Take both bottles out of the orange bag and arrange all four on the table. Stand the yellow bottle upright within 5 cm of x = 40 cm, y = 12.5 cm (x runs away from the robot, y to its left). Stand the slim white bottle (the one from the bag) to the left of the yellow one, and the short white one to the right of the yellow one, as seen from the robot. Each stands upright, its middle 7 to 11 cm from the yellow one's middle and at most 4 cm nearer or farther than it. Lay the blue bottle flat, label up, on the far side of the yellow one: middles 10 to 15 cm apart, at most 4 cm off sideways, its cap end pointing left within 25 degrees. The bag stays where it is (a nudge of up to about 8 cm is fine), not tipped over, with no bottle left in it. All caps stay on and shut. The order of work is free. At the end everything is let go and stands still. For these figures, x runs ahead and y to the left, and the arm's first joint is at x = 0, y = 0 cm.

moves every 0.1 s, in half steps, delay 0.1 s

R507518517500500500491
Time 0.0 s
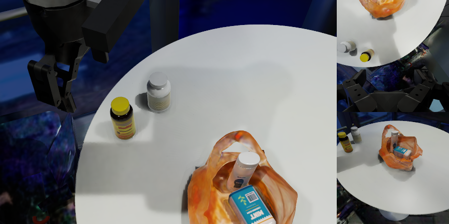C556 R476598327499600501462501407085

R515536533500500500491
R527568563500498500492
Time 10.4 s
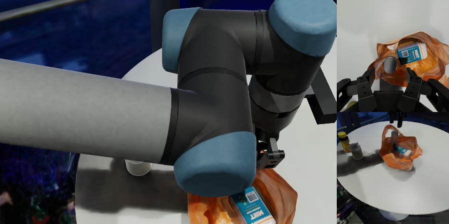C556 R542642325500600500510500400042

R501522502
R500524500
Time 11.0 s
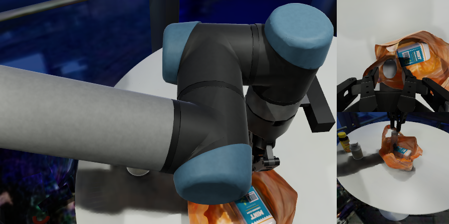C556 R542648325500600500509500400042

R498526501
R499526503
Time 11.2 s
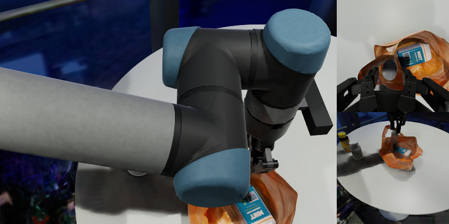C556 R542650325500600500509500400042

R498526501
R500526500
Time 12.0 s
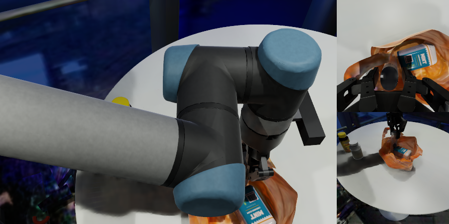C556 R542657325500600500509500400042

hold
hold
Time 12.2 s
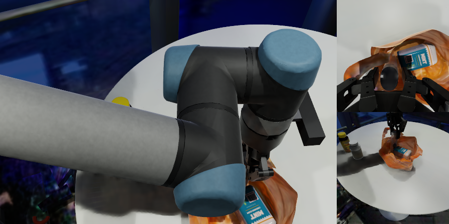C556 R542657325500600500509500400042

hold
R500500500502500499460
R500498500502500499460
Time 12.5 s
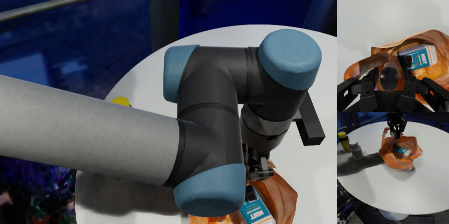C556 R542657325500600500509500400040

R500498500500500500460
R498498501500500500473
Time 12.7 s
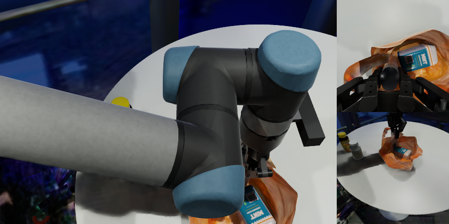C556 R542657325500600500509500400027

R500498500500500500473
R500498500500500500473
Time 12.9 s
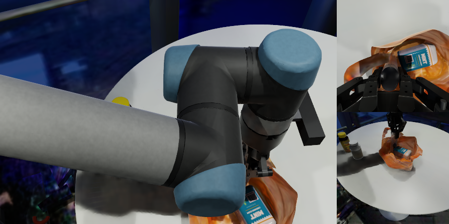C556 R542657326500600500509501400027

hold
hold
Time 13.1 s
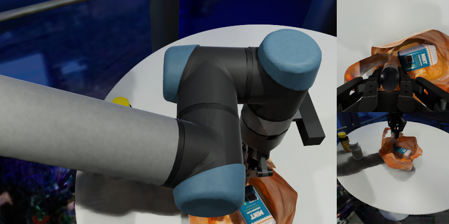C556 R542657325500600500509500400027

hold
hold
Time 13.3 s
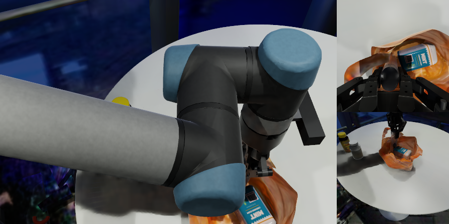C556 R542657326500600500509500400027

R500472500
R500444500
R500394500
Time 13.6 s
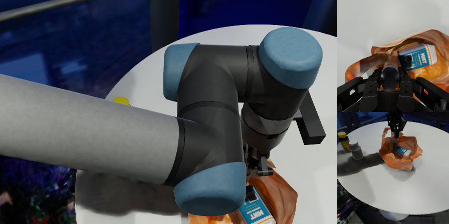C556 R542653326499600500509500400027

R500364500
R500340500
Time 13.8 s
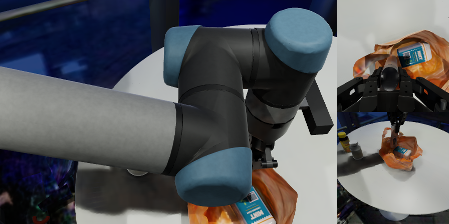C556 R542642326499600500509500400027

R498340501
R475358521501504497490
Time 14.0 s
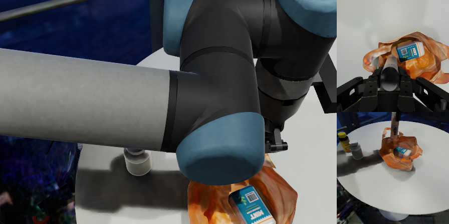C556 R542628326499600500509500400027

R453376539501510497490
R417432572499520498490
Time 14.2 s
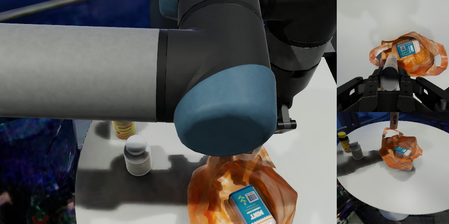C556 R538616328500600500506500400027

R398474587500526500490
R383524601500532500490
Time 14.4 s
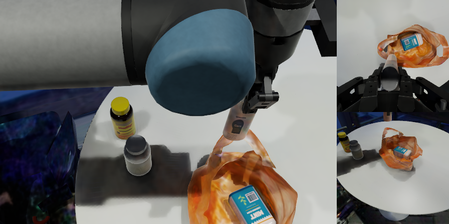C556 R530613336500600500499500400027

R385542597500534500490
R391564594499536498490
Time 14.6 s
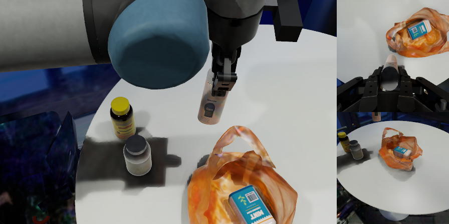C556 R519616345500600500488500401027

R391572591499538498490
R395578589500538500490
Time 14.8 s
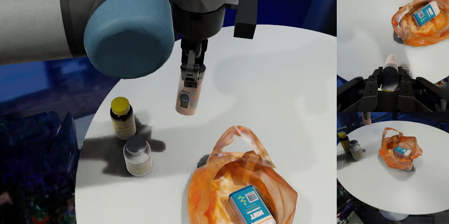C556 R510623353500600500477500403027

R395578589500538500490
R398582587500536500490
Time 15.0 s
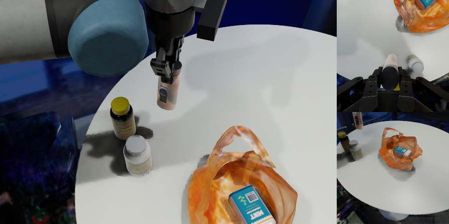C556 R501630361500600500465500406027

R397584586500534500490
R408586577500530500490
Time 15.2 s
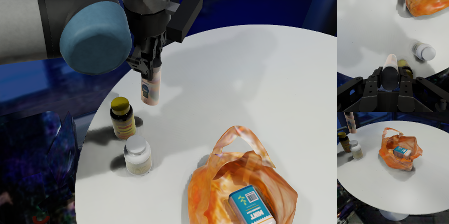C556 R492637369500600500455500411027

R416584570500526500490
R440570549500518500490
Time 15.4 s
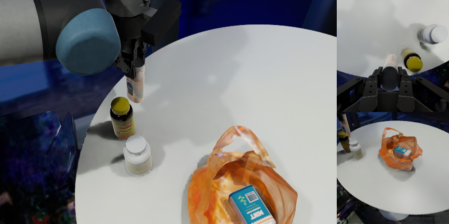C556 R484645375500600500448500415027

R457558534500512500490
R480542514500506500490
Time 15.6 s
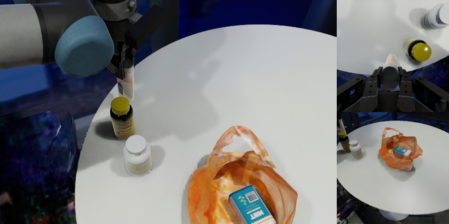C556 R480650379500600500444500417027

R489538509
R497532502
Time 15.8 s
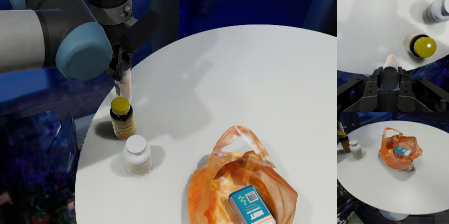C556 R479653380500600500443500418027

R497532502
R497520499
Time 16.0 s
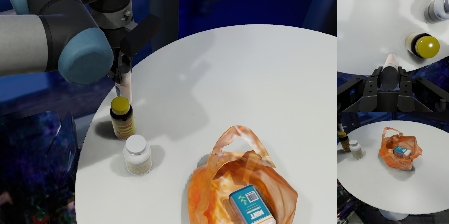C556 R479656380500600500443500418027

R497512499
R497504499
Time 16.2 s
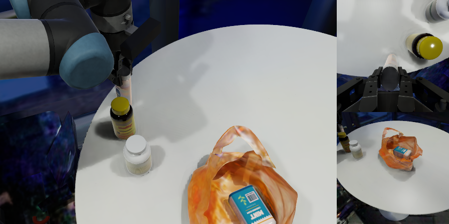C556 R479657380500600500443500418027

hold
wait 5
R500498500500500500540
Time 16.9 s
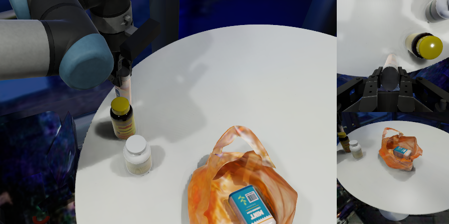C556 R478657380500600500443500418027

R500498500500500500540
R502470496500500500540
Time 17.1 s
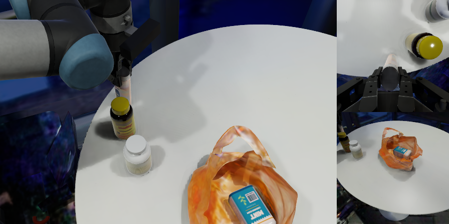C556 R478657380500600500443500418036

R506442494500500500535
R528408465502506499523
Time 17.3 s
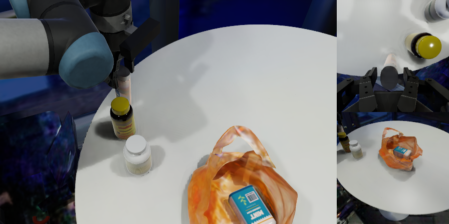C556 R479653379500600500443500418060

R550394438504512495511
R580414402508524493500
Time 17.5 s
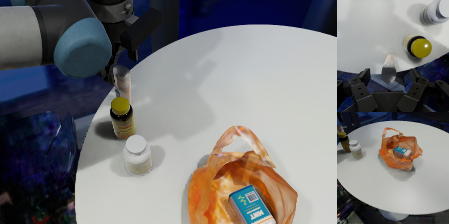C556 R482645375500600500440501420071

R592444388510528489500
R603484375510536489500
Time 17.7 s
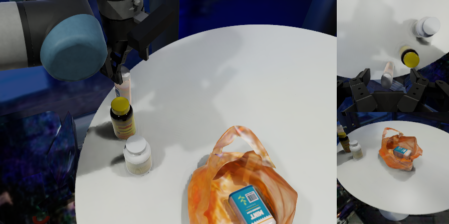C556 R490639365503600503434504425071

R603498375511536487500
R603516375511540487500
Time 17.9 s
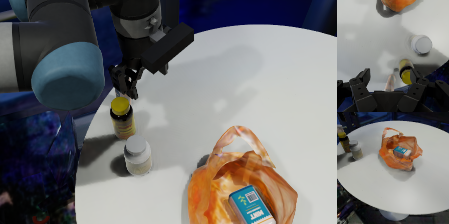C556 R499639354507600506426509433071

R600524374511538487500
R598534375511538487500
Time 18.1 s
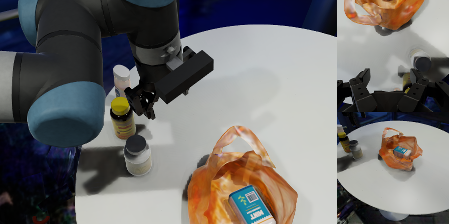C556 R508641343513599508419515443071

R599538377509536488500
R599546380506534487500
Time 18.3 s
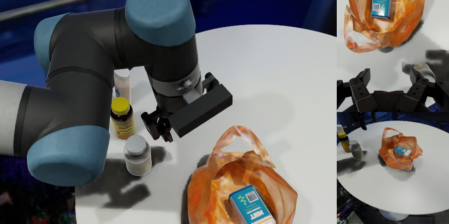C556 R517644332518598509414520453071

R600550381505530488500
R593558390503518494500
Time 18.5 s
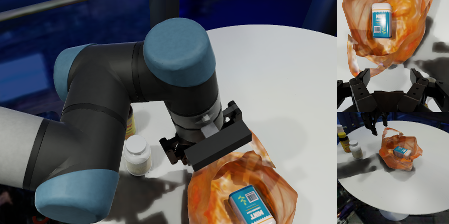C556 R526648321522597509411524462071

R588562400502510496500
R569568432
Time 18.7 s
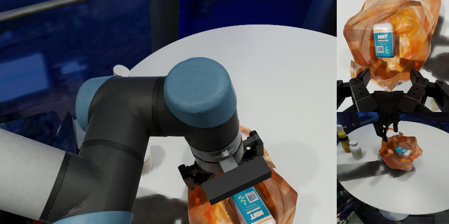C556 R534654312524597509410525466071

R554570454
R532556484
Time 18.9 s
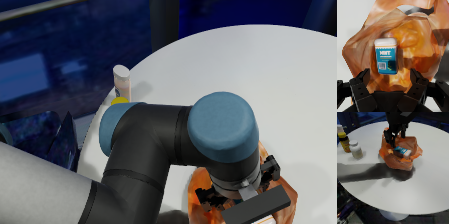C556 R539660308524597509409526466071

R518544492
R507520500
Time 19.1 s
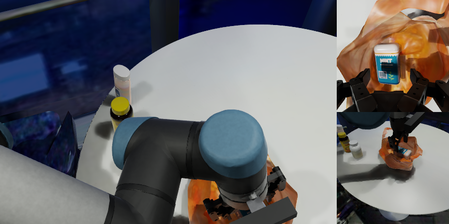C556 R541665307524597509409526466071

R503510498
hold
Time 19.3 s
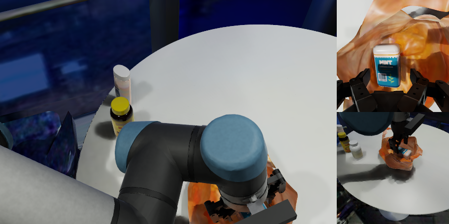C556 R542666307524597509409526467071

hold
R505506501500496500500
R510512501500492500500
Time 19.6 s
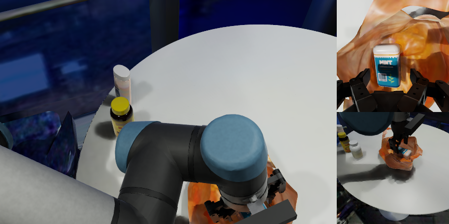C556 R542666307524597509409526466071

R513518502500488500500
R513514502500490500500
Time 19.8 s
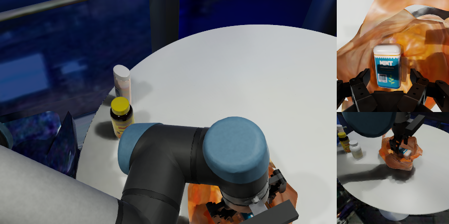C556 R543668307524597510411526463071

R510516501500494500500
R510516501
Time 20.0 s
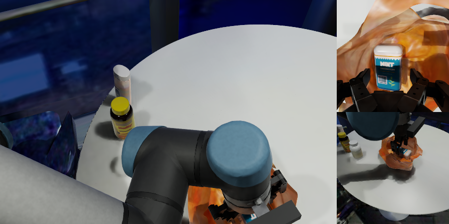C556 R543669308523597510412525461071

R508520502
R508520502
